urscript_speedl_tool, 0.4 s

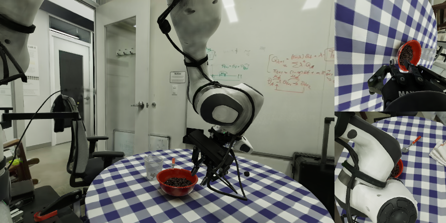R 116 282 584, -35 89 29, -62 -46 63, 41. Camera 374, 0 9 100, 100 -2 0

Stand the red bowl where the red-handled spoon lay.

speedl(in_tool([0.001, 0.000, 0.001, 0.01, 0.00, 0.01]), a=5)
rq_move(138)
